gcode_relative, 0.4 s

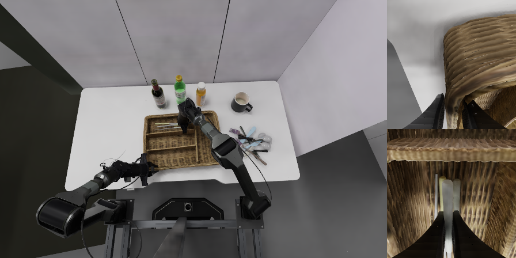R 419 8 44, 5 14 -99, -99 -9 -6, 6. L 175 140 68, 15 -52 -84, 99 7 13, 17. Camera 29 -39 1012, 35 -1 -94, -2 -100 1

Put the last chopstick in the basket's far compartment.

T1 G91 G1 X0.5 Y0.2 Z-5.6 A-0.1 B0.2 C-0.1 S0.0
T2 G91 G1 X0.0 Y0.0 Z0.0 A0.0 B0.0 C0.0 S7.5
